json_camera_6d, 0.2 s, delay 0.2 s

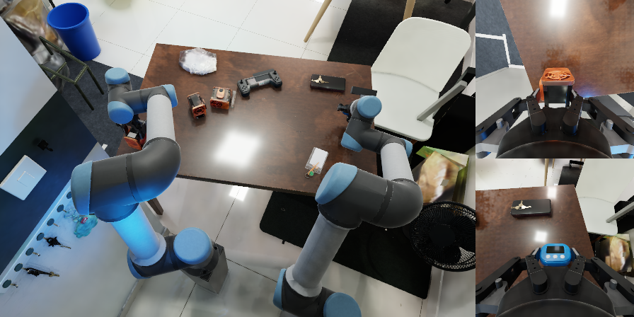R 485 -203 1340, 13 -9 99, 97 21 -11, 64. L -423 -102 1280, -6 61 79, 95 28 -14, 61. Camera 1195, 0 -45 -89
{"right": {"position": [0.485, -0.203, 1.340], "rotation": [0.198, -0.973, -0.120, 0.971, 0.211, -0.111], "gripper": 0.064}, "left": {"position": [-0.423, -0.102, 1.280], "rotation": [0.303, -0.744, 0.595, 0.951, 0.275, -0.139], "gripper": 0.061}}

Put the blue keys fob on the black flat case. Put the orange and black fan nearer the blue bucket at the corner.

{"right": {"position": [0.481, -0.342, 1.413], "rotation": [0.157, -0.981, -0.117, 0.982, 0.168, -0.089], "gripper": 0.024}, "left": {"position": [-0.431, -0.049, 1.288], "rotation": [0.143, -0.783, 0.605, 0.989, 0.134, -0.060], "gripper": 0.021}}
